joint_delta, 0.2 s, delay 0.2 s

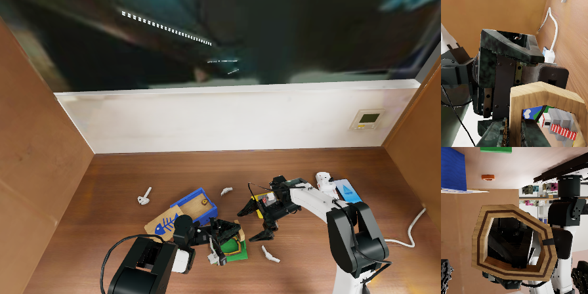R joints 16 110 73 -62 -72 82, 262 -2 158, -33 89 -31, -94 -34 2, 87. L joints -13 94 17 73 69 88, 245 35 166, 15 -99 -2, -10 0 -99, 8. Camera -49 68 882, 69 2 -72, 0 -100 -3

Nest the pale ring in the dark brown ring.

R502495492516493532501 L500500500500500500492
